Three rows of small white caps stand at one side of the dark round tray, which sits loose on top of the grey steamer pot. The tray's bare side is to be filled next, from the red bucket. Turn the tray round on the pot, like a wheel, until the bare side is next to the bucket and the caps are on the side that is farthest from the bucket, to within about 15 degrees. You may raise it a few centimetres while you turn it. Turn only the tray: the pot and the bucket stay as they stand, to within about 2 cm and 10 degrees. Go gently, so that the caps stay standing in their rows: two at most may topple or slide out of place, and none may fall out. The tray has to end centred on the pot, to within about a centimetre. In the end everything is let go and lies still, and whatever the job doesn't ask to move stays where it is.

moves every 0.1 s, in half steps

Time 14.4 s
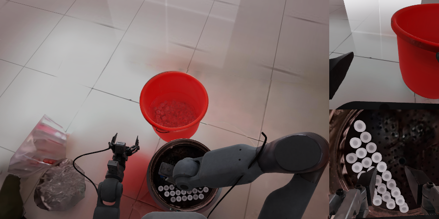C561 R509782323493598518532485594040e585647304 L451786379511528595599502488102e435781217

hold
hold
hold
hold
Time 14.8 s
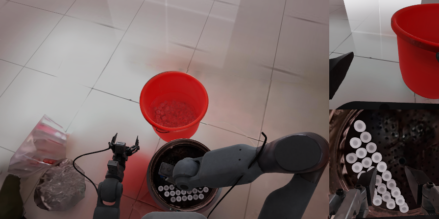C561 R509782323493598518532485594040e585647304 L451786379511528595599502488102e435781217

done
